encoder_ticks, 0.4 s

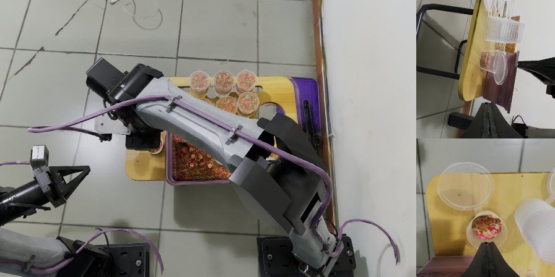R joints 51 123 101 -60 -5 -37, 272 126 89, 3 16 -99, 100 -3 2, 0. L joints 56 120 45 -69 61 55, 203 269 59, 50 -82 -28, 19 -22 96, 0. Camera 60 1 727, 30 -3 -95, -4 -100 2
2627,3451,3197,1368,1995,1623,0,2683,3416,2558,1266,2738,2675,0

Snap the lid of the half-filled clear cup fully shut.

2630,3517,3220,1359,1992,1629,0,2683,3416,2558,1266,2738,2675,0
